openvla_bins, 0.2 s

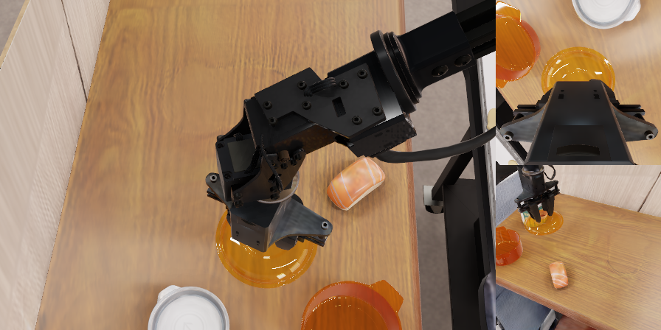R 16 52 511, 0 46 89, -90 -38 19, 22. Camera 566, -1 -45 -89

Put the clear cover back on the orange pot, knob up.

143 140 121 129 126 129 79
